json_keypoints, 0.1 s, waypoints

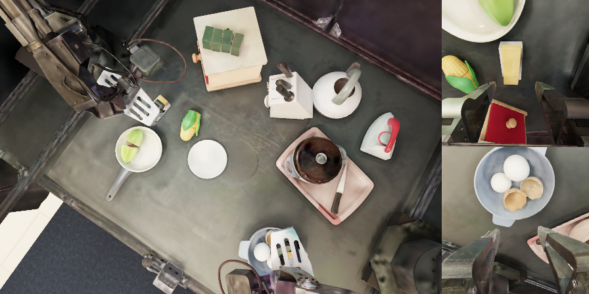R -135 -183 126, 10 -10 -99, 72 70 0, 47. L -2 269 69, 39 -6 -92, 13 99 -1, 57. Camera -101 1 726, 14 9 -99, 53 -84 0
{"right": {"points": [-147.3, -171.9, 244.9, -159.3, -206.6, 125.9, -111.6, -160.2, 126.2]}, "left": {"points": [-49.2, 275.9, 178.7, 2.8, 307.1, 68.2, -7.0, 230.9, 68.8]}}

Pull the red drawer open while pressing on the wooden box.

{"right": {"points": [-147.2, -171.6, 245.0, -159.1, -206.2, 126.0, -111.4, -159.9, 126.3]}, "left": {"points": [-50.2, 274.3, 181.7, 1.1, 303.1, 70.2, -8.3, 226.6, 72.8]}}
